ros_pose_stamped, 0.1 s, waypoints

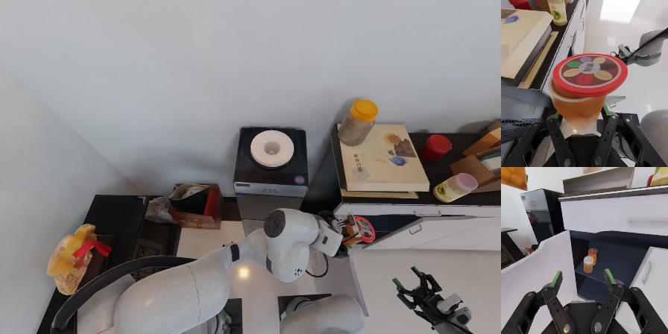R 138 -595 313, 91 40 -14, 40 -91 2, 86. L 244 -315 533, 4 -73 -68, -99 -9 4, 75. Camera 75 -20 1305, 51 1 -86, -4 -100 -4
right_pose: {position: {x: 0.1375, y: -0.5946, z: 0.3129}, orientation: {x: -0.738, y: -0.163, z: -0.643, w: 0.128}}
right_gripper: {position: 0.0856}
left_pose: {position: {x: 0.2437, y: -0.3153, z: 0.5332}, orientation: {x: 0.683, y: -0.611, z: 0.284, w: 0.283}}
left_gripper: {position: 0.0750}

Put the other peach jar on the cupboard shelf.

right_pose: {position: {x: 0.1168, y: -0.6081, z: 0.3333}, orientation: {x: -0.744, y: -0.162, z: -0.633, w: 0.140}}
left_pose: {position: {x: 0.2477, y: -0.3556, z: 0.5211}, orientation: {x: 0.652, y: -0.641, z: 0.280, w: 0.292}}
left_gripper: {position: 0.0344}
